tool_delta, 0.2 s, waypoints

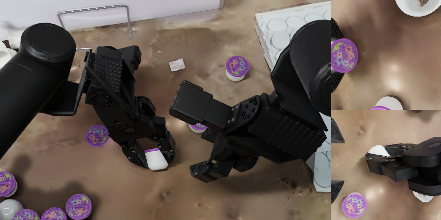R 68 728 226, -32 94 13, 36 0 93, 57. L -17 803 234, 31 91 -26, 95 -30 8, 44. Camera 828, 0 92 39, 100 0 0

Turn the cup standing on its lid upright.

R500500500500500500501 L498500494500501500497
